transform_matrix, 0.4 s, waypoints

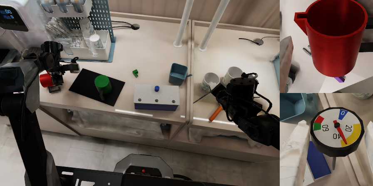R 400 -237 202, 77 1 -64, -36 -81 -45, 50. L 470 475 83, 30 39 -87, -85 -31 -43, 85. Camera 69 30 762, 45 4 -89, 10 -100 0
right matrix: 0.525 -0.364 0.769 0.400 -0.580 -0.815 0.010 -0.237 0.623 -0.451 -0.639 0.202; gripper: 0.050
left matrix: 0.441 -0.847 0.296 0.470 -0.865 -0.315 0.390 0.475 -0.237 -0.428 -0.872 0.083; gripper: 0.085

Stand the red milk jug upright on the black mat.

right matrix: 0.502 0.009 0.865 0.390 -0.217 -0.967 0.136 -0.166 0.837 -0.256 -0.483 0.227; gripper: 0.007
left matrix: 0.441 -0.847 0.296 0.470 -0.866 -0.315 0.389 0.475 -0.236 -0.428 -0.872 0.083; gripper: 0.086
